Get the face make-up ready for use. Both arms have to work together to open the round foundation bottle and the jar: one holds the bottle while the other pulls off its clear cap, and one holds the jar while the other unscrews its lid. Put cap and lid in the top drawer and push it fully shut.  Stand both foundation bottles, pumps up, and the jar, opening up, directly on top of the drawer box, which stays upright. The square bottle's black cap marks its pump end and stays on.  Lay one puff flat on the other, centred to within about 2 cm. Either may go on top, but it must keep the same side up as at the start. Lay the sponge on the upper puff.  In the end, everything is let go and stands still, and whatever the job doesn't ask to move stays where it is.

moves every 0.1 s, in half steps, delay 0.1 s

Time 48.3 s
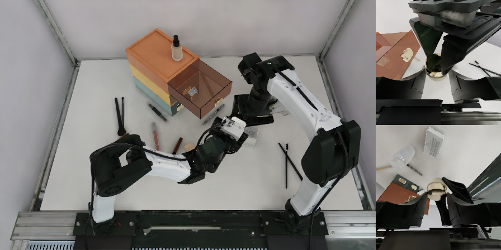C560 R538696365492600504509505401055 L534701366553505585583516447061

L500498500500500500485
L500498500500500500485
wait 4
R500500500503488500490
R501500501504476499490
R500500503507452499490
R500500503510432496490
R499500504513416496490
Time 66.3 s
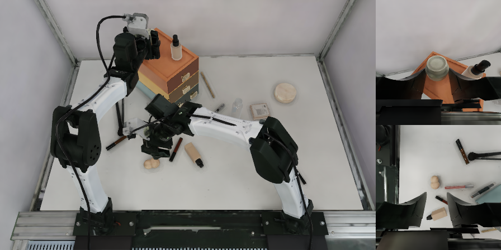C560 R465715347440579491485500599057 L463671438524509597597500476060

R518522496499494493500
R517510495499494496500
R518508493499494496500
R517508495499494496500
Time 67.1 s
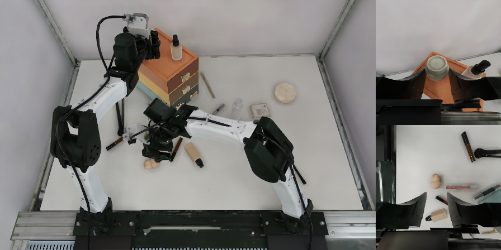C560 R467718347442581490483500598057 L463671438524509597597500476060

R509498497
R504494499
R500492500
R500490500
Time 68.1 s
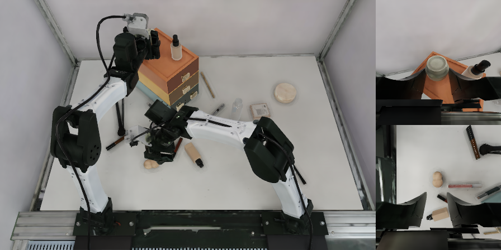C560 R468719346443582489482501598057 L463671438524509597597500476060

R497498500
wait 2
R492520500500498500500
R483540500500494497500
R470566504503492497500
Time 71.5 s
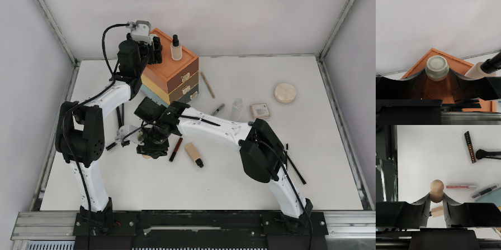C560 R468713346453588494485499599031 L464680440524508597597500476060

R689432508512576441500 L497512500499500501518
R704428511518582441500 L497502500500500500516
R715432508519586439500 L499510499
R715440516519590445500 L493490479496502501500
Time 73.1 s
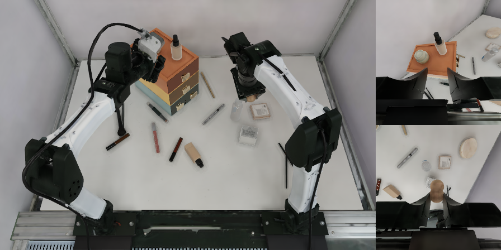C560 R553691389519591536598478504031 L474666406554529579571535438055

R615532606531594514500 L569520371489574569500
R613536604534594512500 L566542373484574572500
R612540606537594512500 L561556376482572573500
R616548599538594510500 L551572383481570578500
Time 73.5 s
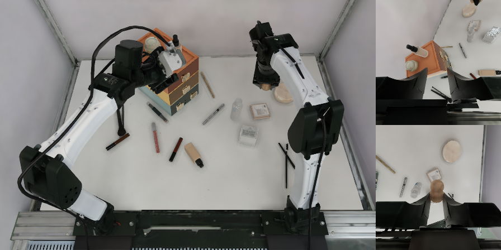C560 R570697405528588538591488460031 L485666391566548558533551420055

R621552595540592509500 L542588389481566580500
R612560578531580506500 L529596393482564582500
R603568565524568504500 L519594397486562583500
R577572542513550502500 L508594405491560585500
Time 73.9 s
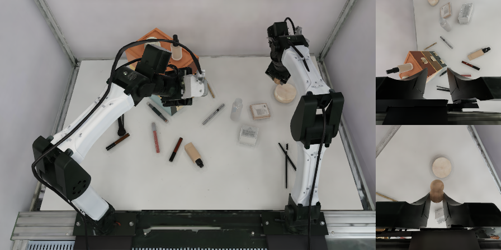C560 R586707417538585537570499429031 L495677378560573533487549414055

R558572525506536497500 L501594412493560585500
R538546513504524496500 L492594418493560585500
R527524505503516494500 L485592422496560585500
R520512497501512496500 L482586428496560582500
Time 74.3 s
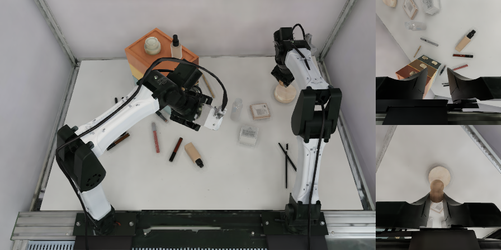C560 R591714421541584534562502421031 L501692368538591517447536423055

R520510492499510496500 L481582432499560579500
R520512489497510494500 L481590438496554571500
R520512489497510494500 L479600445494548562500
R517512489496508496500 L475598457492536549500
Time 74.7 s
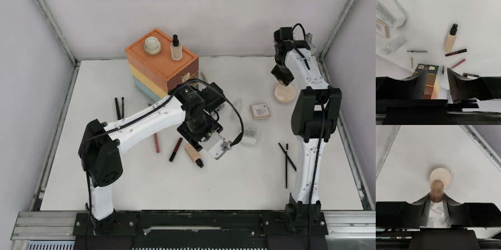C560 R592714421543583535560502420031 L504708359511599509419514443055

R513512490497506497500 L471598464493524541500
R509512492 L475562477494514528500
R506510492 L480530483497510520500
R503502497 L483508486497506514500
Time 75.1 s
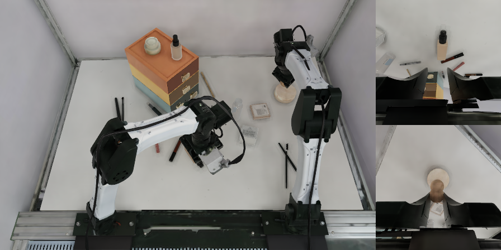C560 R593716419545584532558500419031 L503718358503600507415507449055

L479502481497506514500
R500496503 L478502480496506516500
R499496501 L476502479496504516500
R499496501 L476502479496504516500
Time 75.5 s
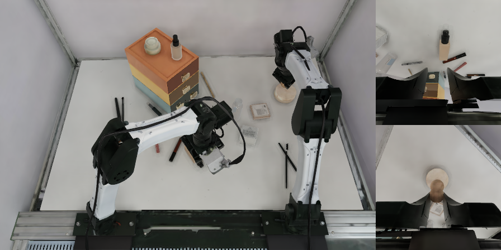C560 R594716420545583532558500419031 L503718357503600508414506450055

R499496501 L476502481494502514500
R499496501 L478502486494500511500
R499496501 L483502491496500507500
L490502496
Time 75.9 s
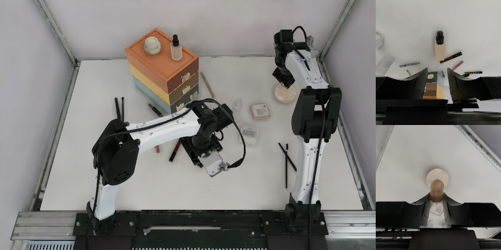C560 R594716420545583532558500419031 L501718355498600506413501451055

L496502499
hold
hold
hold
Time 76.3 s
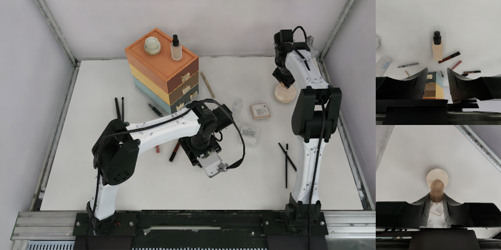C560 R594716420545583532558501419031 L500718355497600505413500451055

hold
hold
hold
L504500501
hold
L504500501
L504500501
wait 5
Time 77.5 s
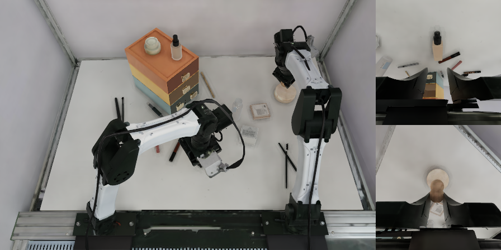C560 R594716420545583533558501419031 L501718355497600506413500451055

hold
R508518506 L499522501
R518534513 L500544503500498500500
R522554517 L499572504500496500500
R524574519 L503586506
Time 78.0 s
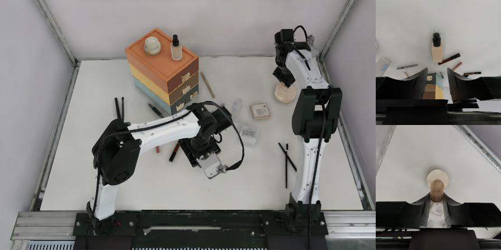C560 R595716421545583533558501418031 L500723355496600505413499451055

R515584513 L506582509
R504584504 L508570511501496496500
R497572503 L511546514503496494500
R496558504 L510534513503496494500
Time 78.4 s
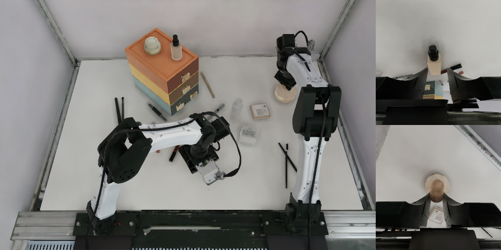C560 R597724422546583533557501418031 L500735354495600505413498451055

R497544503 L504520510501496496500
R496540499 L501512507
R496538496 L500506506
R496538493 L497506506
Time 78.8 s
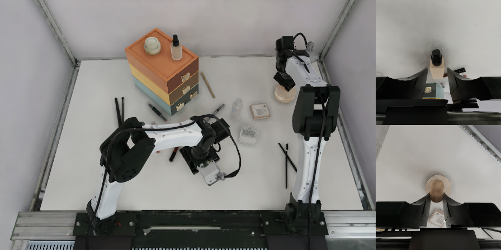C560 R597725423546582534557502418031 L501736355497600506413500451055

R496536493 L496506504
R496536493 L496506504
R496532493496498501527 L496504501
R497522497499500501527 L497504500
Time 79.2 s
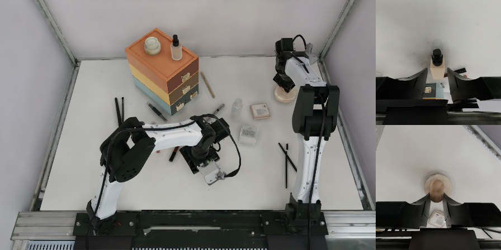C560 R597729422545583533558501418037 L500737356497600506413500450055

R499510499500500500520
hold
R500496503
hold
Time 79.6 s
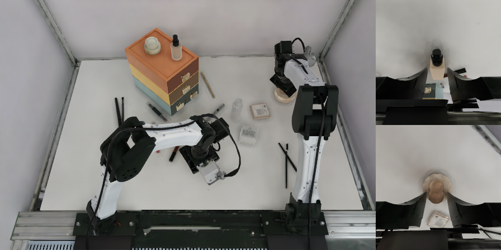C560 R597730422545583533558501419057 L500737356497600505414500450055

hold
L500500500500498500463
L500500500500500500463
L500500500500500500474
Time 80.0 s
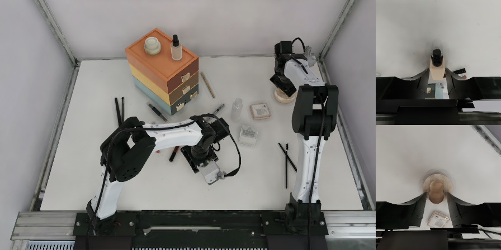C560 R597730422545583533558501419057 L500737356497600505414500449032

L500500500500500500487
L500500500500500500487
L500500500500500500487
R497466494
R493434490 L500498500
R483382480503502500500
R476334476508504500500
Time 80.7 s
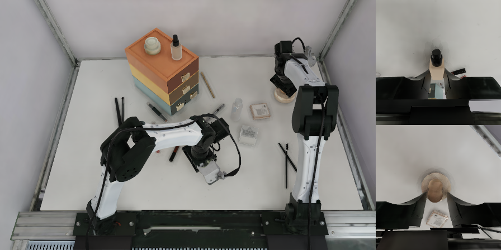C560 R597726421545584530558499418057 L500737356497600505414500449032

R471328476516504502500 L500462500
R465336478521504502500 L499428499
R472382488524500502500 L496378496501498499490
R480426500527498502500 L499332496503498494490
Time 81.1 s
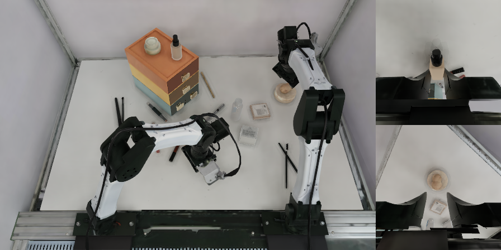C560 R594708420544582536558505418057 L500734355495600503414497449032

R493466487520496500500 L501322504504488479490
R499486473514492500500 L500332508505478468490
R502490470513492502500 L496350524505460451490
R503486475513492502500 L497362537505448439490
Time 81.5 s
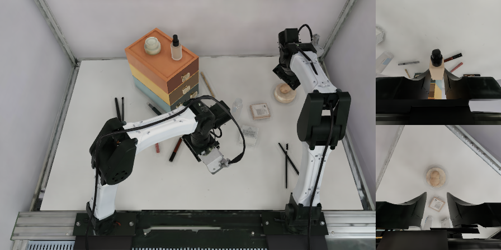C560 R593710414544582537559506419057 L501713357507600506419509442032

R500476492516494502500 L497362545505442431490
R500470503516496502500 L501354550508438422490
R500466511513496502500 L498358547506438421490
R500466508513498502500 L494368542504438421490
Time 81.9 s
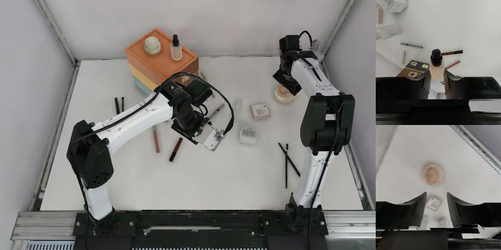C560 R593711412543581540560507421057 L496697365532594513447529420032

R500468506510498502500 L488374539504442421490
R500468506510498502500 L487376544505442419490
R500470503510498502500 L488366551509444415490
R500478503507498501500 L487354558514444414490
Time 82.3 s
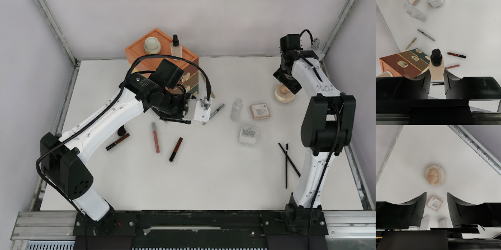C560 R593707413542580544561511421057 L488683372555578528492539408032

R500492500 L482348568521444413490
R499504499 L478346575525442414490
R499512499 L474352585531438417490
R499510499 L468352593533434420490
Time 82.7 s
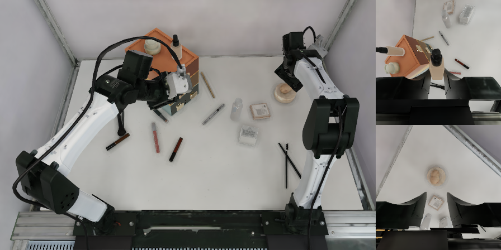C560 R593706413541579545561512422057 L481672380564559548530539413032

R499508499 L466356600536432420490
R499508499 L459356604538428421490
R500508500 L457360604540426421490
R499508499 L454362604542426420490
